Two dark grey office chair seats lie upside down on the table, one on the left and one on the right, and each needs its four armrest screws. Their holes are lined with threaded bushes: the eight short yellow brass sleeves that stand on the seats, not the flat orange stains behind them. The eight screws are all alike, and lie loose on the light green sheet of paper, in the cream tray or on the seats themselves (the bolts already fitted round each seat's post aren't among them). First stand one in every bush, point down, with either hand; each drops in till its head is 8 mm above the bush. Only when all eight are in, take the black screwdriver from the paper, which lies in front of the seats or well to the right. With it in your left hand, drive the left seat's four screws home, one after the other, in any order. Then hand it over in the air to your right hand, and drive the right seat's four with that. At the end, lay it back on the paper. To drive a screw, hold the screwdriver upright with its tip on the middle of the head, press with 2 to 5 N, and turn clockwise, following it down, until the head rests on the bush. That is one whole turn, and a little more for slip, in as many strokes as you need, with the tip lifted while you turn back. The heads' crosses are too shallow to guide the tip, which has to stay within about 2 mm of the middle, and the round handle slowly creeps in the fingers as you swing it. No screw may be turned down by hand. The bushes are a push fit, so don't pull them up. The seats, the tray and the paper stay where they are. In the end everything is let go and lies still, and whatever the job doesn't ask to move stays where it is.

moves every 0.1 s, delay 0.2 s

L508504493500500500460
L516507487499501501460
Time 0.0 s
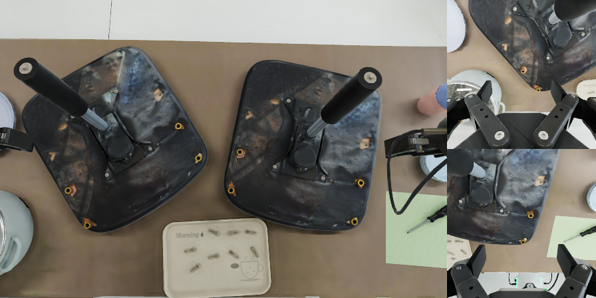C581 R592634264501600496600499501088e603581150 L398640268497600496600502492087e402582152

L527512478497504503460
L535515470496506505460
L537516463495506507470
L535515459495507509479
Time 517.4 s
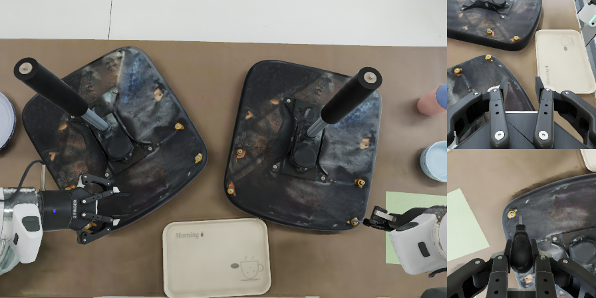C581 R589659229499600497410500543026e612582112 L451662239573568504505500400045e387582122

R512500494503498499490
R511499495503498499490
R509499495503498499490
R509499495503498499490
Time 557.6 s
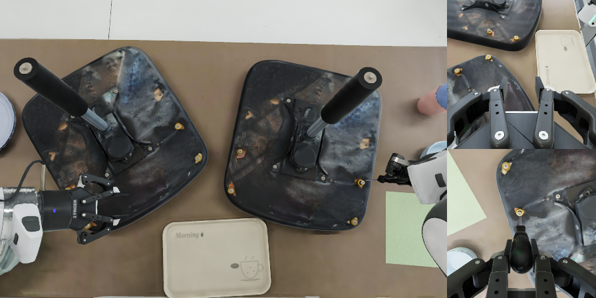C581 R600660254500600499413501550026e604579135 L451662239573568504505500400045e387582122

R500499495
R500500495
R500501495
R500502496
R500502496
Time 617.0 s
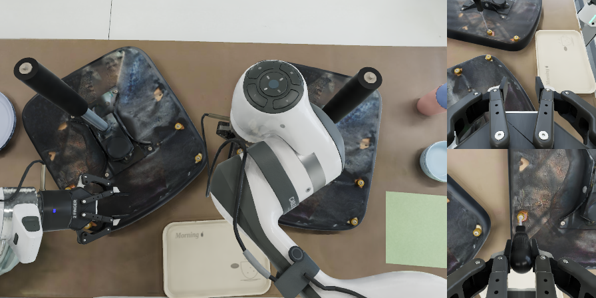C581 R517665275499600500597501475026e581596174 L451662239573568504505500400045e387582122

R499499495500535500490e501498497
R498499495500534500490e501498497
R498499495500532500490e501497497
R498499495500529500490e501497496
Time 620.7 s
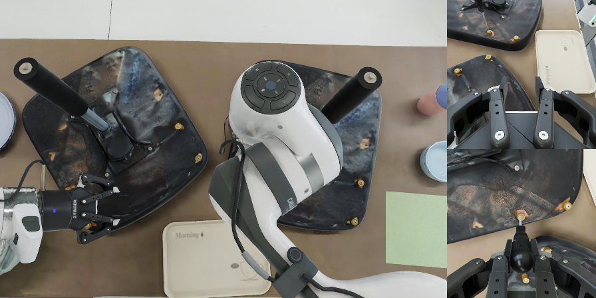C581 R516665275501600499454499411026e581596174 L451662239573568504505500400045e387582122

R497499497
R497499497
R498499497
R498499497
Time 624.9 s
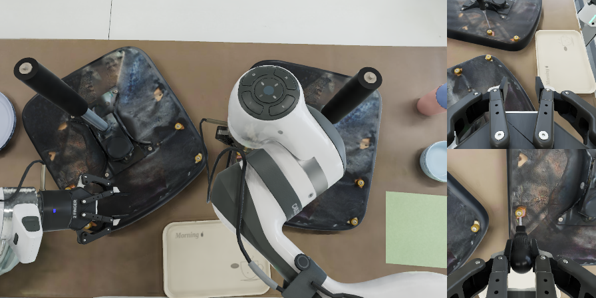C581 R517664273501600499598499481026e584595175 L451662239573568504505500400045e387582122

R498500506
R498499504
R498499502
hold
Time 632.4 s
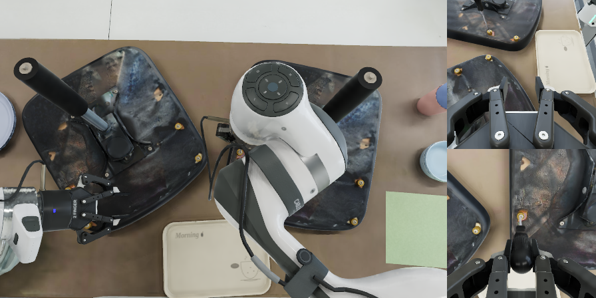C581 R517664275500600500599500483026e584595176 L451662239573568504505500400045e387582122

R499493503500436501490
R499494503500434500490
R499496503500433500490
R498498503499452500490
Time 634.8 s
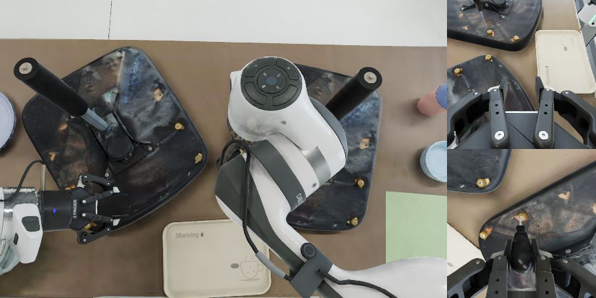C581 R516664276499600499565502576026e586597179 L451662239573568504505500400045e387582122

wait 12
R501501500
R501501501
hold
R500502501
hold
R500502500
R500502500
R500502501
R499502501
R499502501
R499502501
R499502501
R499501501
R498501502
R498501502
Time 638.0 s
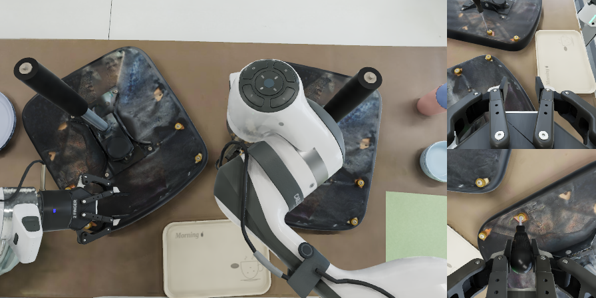C581 R516665276499600499565501576026e586597179 L451662239573568504505500400045e387582122

hold
hold
R500501500
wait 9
R500501500
hold
hold
R500502500
hold
hold
hold
hold
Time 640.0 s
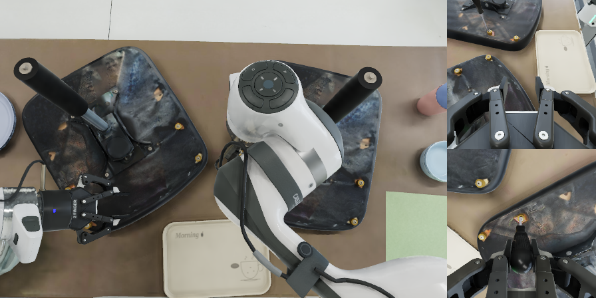C581 R516666276499600499565501576026e586597179 L451662239573568504505500400045e387582122

hold
hold
hold
hold
hold
hold
hold
hold
R501500500
hold
R500501500
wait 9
R500495500
R500489500
R500487500
R500486500
R500486499
R501487498
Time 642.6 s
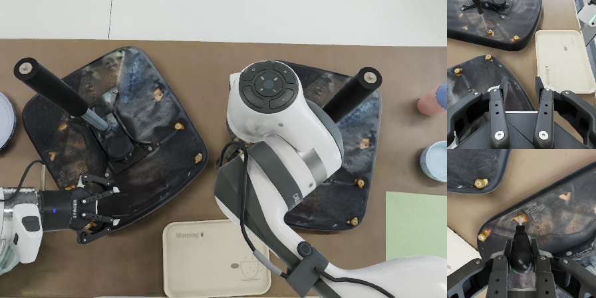C581 R516665276499600499565501576026e586597179 L451662239573568504505500400045e387582122

R501488498499480499490
R501490497499460499490
R500491497499443500490
R500492498499436500490
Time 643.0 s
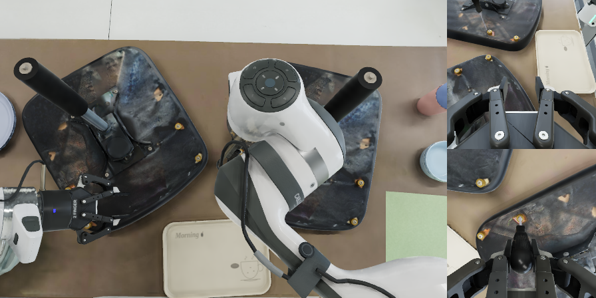C581 R516664276499600500558501582026e586597179 L451662239573568504505500400045e387582122

R500494499499434500490
R500496499499433500490
R499499498499453500490
R499500497498472500490
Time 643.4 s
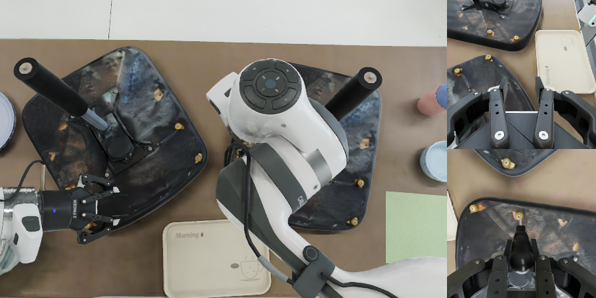C581 R516663276500600500498500600026e587597179 L451662239573568504505500400045e387582122

R500500496499487500490
R500501496499493499490
R500500496499496499490
R500500496499497499490
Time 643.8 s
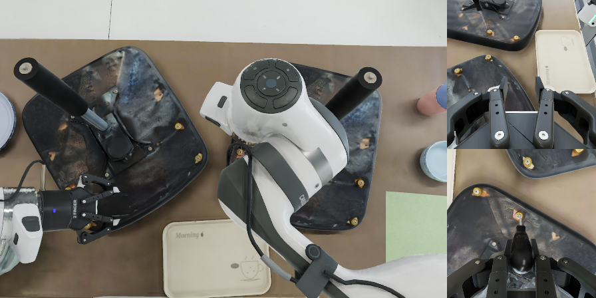C581 R515663276499600499469500595026e588597180 L451662239573568504505500400045e387582122

R500499496499497499490
R500499497500497500490
R501498497
R501498498
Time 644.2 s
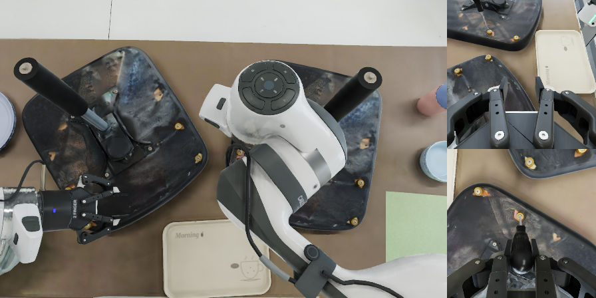C581 R515664276500600499469501595026e588597180 L451662239573568504505500400045e387582122

R501497498
R500497498
R500497498
R501497499
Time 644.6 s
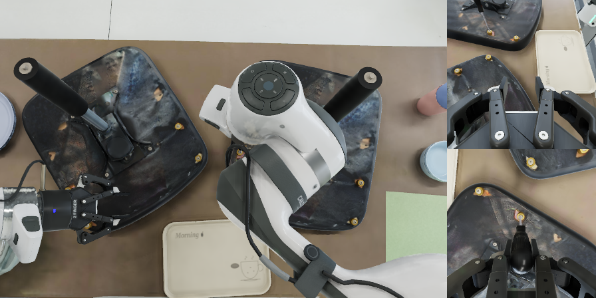C581 R515664275500600499468501595026e588597180 L451662239573568504505500400045e387582122

R501498499
R502498499
R502499499
R502499499
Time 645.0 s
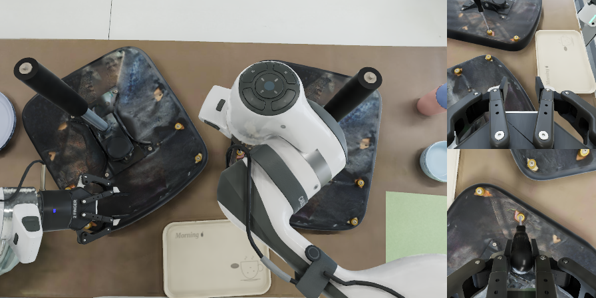C581 R515664275499600499466501594026e588597180 L451662239573568504505500400045e387582122

hold
hold
hold
hold
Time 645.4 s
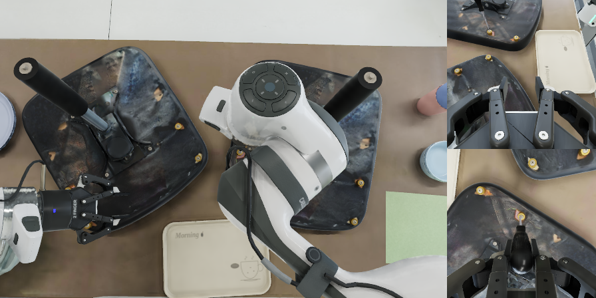C581 R516664275500600499466501594026e588597179 L451662239573568504505500400045e387582122

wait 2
R497500501
R494501500
R494501500
R494501500
R495502501
R495502501
R495502501
R496503501
R497503502
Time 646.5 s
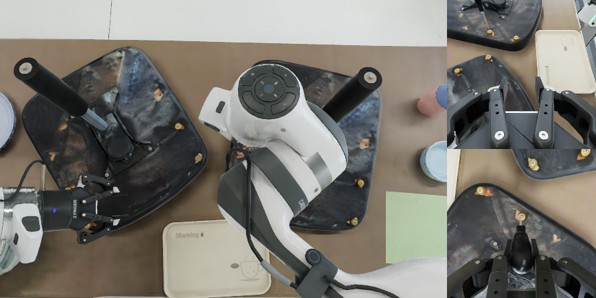C581 R515664274500600499466501594026e588597179 L451662239573568504505500400045e387582122

R498503502
R499503503
R499503502
R499502502
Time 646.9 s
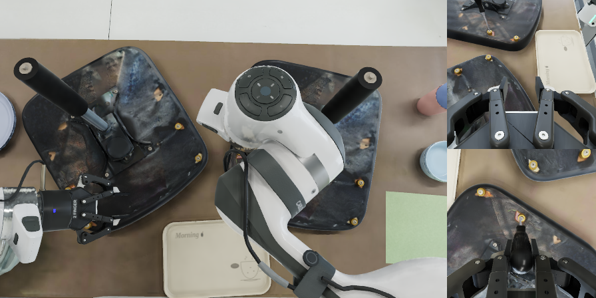C581 R515664274500600499466501594026e588597179 L451662239573568504505500400045e387582122

R499501502
hold
hold
hold
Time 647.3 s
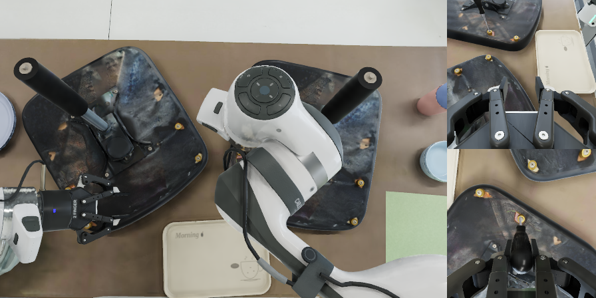C581 R514665275500600499466501594026e588597180 L451662239573568504505500400045e387582122

R500499501
R500499501
R500500501
hold
R499501500
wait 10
R500500500
R500501500
hold
hold
hold
R500501500
hold
hold
hold
hold
hold
hold
hold
hold
hold
R501501500
hold
hold
R501501499
R501501499
hold
hold
hold
hold
hold
hold
hold
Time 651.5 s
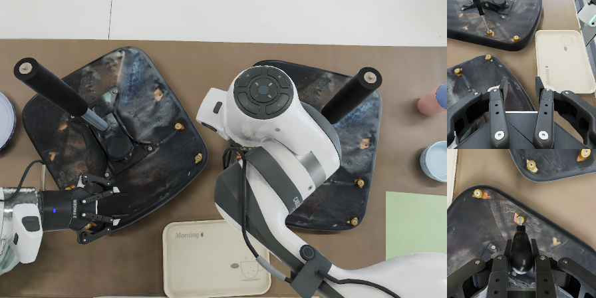C581 R514666275500600499466501594026e588597180 L451662239573568504505500400045e387582122

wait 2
R501494499
R501488499
R501487499
R501486499
R501486499
R501486498
R502488498499480499490
R502490497499460499490
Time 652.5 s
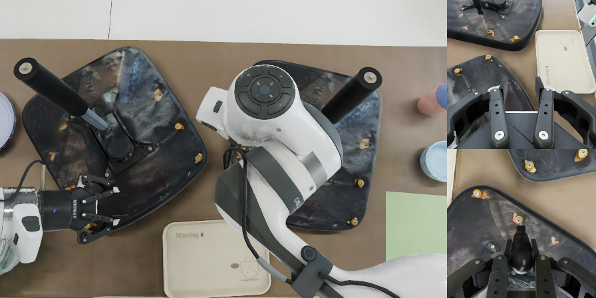C581 R514665275499600500466500594026e588597180 L451662239573568504505500400045e387582122

R502491496498444499490
R502492497498437499490
R502494498498434499490
R501496499497433500490
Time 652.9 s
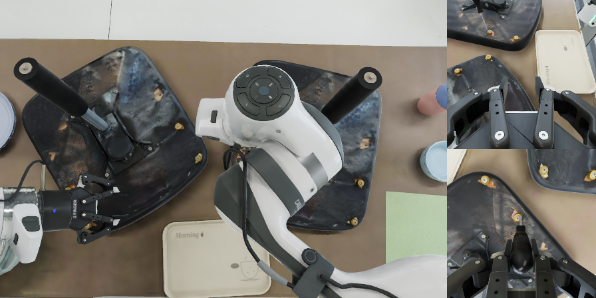C581 R514664275500600501434500575026e588597180 L451662239573568504505500400045e387582122

R501499499497453500490
R502500499497473500490
R502501499498488500490
R503500498498493500490
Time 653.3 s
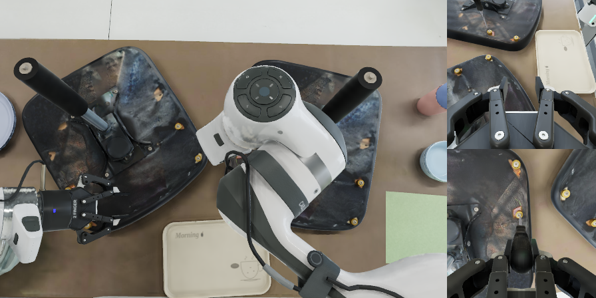C581 R514663275501600501403501526026e590597181 L451662239573568504505500400045e387582122

R503500497498496500490
R504500498498497500490
R504500498499497500490
R503499498499497501490
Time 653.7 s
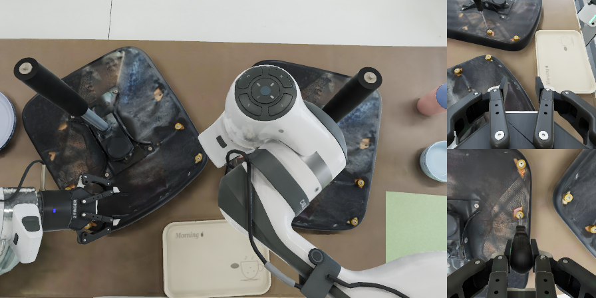C581 R515664275501600500402501520026e590598181 L451662239573568504505500400045e387582122

R502499498
R502498498
R501497499
R501497499
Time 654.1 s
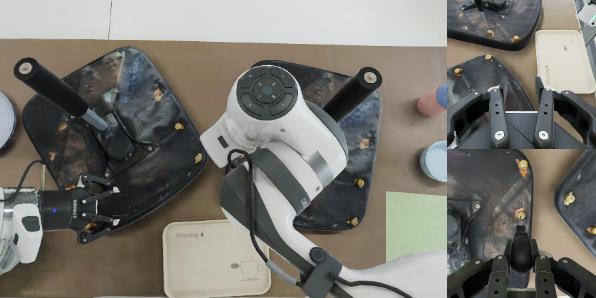C581 R516664275501600500402501519026e591597181 L451662239573568504505500400045e387582122

R501498499
hold
hold
hold
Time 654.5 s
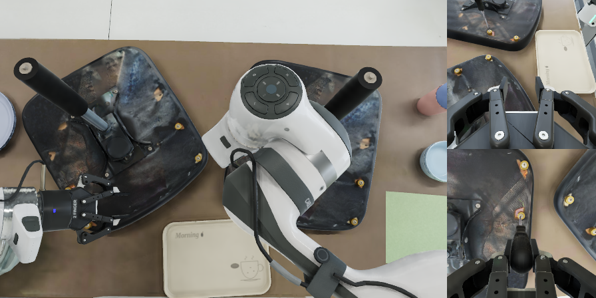C581 R516664274500600500402500518026e591597181 L451662239573568504505500400045e387582122

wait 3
R498499501
R497500502
R497500502
R497500502
R497500502
R497501502
R497501502
R497501502
R497502502
R497502502
R498502503
R499503503
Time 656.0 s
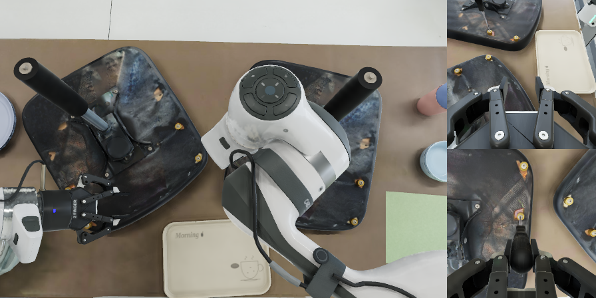C581 R515664274500600499401500517026e591597181 L451662239573568504505500400045e387582122

R500503504
R499502503
R499501502
hold
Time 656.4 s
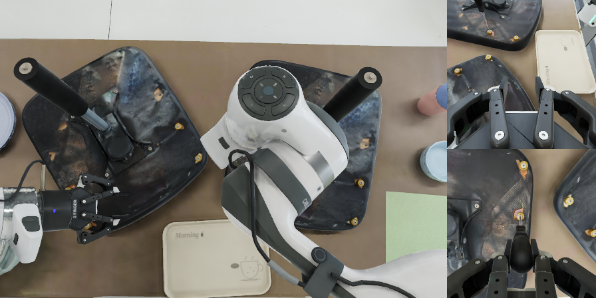C581 R515665274500600500401500517026e591597181 L451662239573568504505500400045e387582122

R499500501
hold
R500501500
hold
R500502500
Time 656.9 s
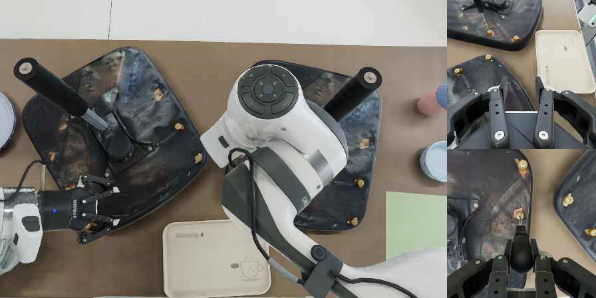C581 R515665275500600500402500517026e591598182 L451662239573568504505500400045e387582122

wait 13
R500501499500502499490e499501501
R500501499500506499490e499501501
R500501499500513500490e499501501
R501501500499520500490e500501501
R501501500499526500490e500501501
